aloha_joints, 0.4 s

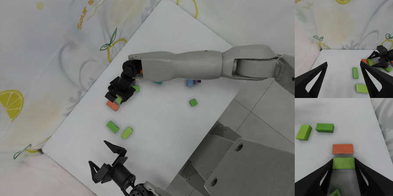R joints -27 -21 50 73 3 -16 56, 551 60 19, -1 70 -72, 100 0 -1, 55. L joints -30 3 3 -127 3 27 0, 447 248 191, 94 2 -35, 1 -100 -1, 89. Camera 406 17 839, 4 -6 -100, -79 -61 0
[-0.532, 0.051, 0.048, -2.212, 0.056, 0.469, -0.004, 0.99, -0.477, -0.368, 0.875, 1.270, 0.051, -0.282, 0.970, 0.61]

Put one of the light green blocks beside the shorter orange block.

[-0.533, 0.050, 0.045, -2.209, 0.054, 0.464, -0.006, 0.99, -0.473, -0.363, 0.877, 1.272, 0.053, -0.282, 0.963, 0.16]
